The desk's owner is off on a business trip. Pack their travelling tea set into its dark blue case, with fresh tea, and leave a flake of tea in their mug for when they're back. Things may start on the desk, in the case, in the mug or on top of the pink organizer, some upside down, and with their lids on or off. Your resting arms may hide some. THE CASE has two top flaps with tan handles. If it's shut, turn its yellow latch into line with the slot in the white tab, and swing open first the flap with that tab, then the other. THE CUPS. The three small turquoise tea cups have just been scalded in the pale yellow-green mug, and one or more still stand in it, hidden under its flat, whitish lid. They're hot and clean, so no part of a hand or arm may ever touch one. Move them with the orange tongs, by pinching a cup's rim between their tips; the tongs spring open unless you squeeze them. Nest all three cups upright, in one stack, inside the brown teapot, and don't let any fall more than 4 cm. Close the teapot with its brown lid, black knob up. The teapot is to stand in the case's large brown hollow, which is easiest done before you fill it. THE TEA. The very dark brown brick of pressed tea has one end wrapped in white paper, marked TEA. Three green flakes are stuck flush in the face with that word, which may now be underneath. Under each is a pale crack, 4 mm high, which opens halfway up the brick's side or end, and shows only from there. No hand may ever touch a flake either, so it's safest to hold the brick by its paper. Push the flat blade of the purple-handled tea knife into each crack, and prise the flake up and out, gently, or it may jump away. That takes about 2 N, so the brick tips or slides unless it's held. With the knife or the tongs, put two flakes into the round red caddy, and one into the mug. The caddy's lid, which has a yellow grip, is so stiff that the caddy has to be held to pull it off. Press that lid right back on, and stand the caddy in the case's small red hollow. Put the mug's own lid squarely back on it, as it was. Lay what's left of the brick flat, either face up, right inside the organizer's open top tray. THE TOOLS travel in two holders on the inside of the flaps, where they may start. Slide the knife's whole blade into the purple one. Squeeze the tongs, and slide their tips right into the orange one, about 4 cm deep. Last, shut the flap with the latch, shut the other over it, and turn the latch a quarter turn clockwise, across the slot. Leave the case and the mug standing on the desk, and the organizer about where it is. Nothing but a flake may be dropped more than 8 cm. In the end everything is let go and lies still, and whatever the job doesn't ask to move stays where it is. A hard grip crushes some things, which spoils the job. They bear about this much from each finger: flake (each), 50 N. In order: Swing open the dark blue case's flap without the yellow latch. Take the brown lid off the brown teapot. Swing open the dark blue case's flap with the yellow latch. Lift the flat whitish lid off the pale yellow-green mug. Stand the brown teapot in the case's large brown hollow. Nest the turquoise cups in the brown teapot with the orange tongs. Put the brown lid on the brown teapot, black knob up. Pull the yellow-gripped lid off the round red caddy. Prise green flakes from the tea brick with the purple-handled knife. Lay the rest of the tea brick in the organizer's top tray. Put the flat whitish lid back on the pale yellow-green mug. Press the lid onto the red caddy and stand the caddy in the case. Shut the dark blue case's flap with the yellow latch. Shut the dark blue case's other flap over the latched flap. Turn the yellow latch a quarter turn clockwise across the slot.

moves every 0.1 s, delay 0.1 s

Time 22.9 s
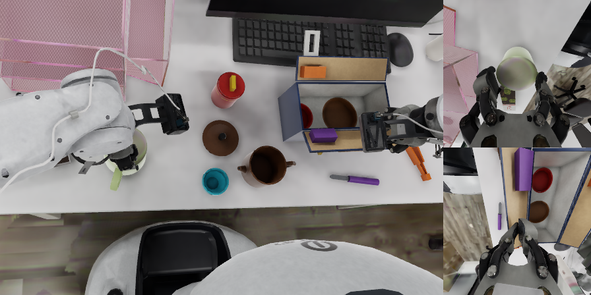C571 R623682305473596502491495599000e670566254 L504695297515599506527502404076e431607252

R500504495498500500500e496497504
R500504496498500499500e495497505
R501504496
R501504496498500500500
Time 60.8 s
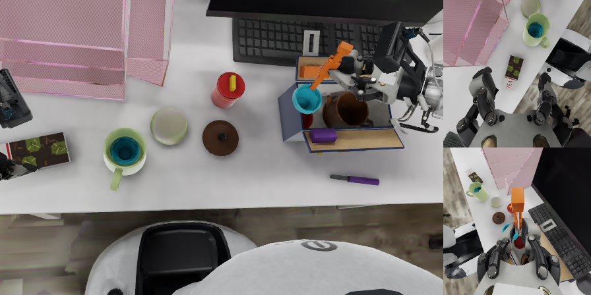C571 R588652329423552536542500591012e679621238 L463670292546583531553502415088e422581202

R528496511500507501490
R536496514501508500490e507486488
R523497509500505500490e503494493
R523499506500505500490
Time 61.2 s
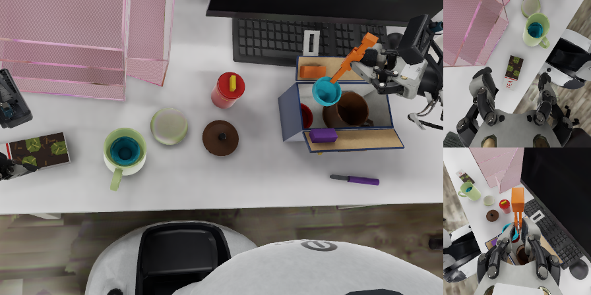C571 R599651333426552542550500587012e681616235 L463670292546583531553502415088e422581202

R530501506500507500490
R538502507500508500490
R534504504500507500490
R531506501500507499490
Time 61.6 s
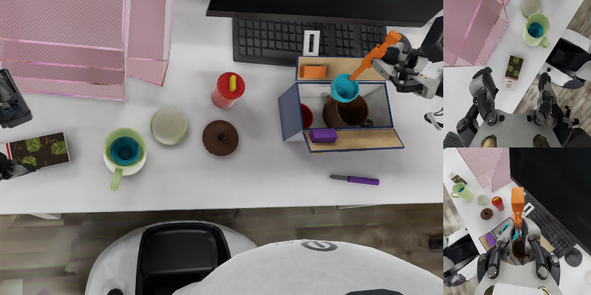C571 R611652336430551549557500582012e684606231 L463670292546583531553502415088e422581202

R527506498500506499490
R524507496499505499490
R518506497499504499490
R514504498
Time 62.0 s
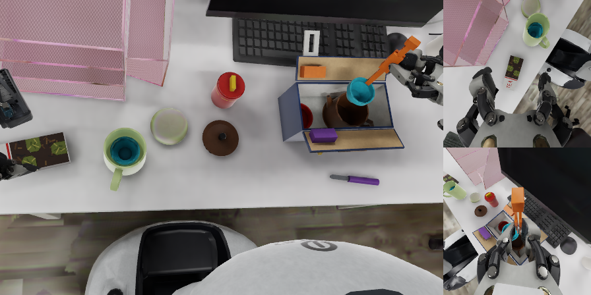C571 R621654335434552554563500577012e685591229 L463670292546583531553502415088e422581202

R512503498500502500490
R511502498500503500490e498484500
R509501499
R507502499500502500490
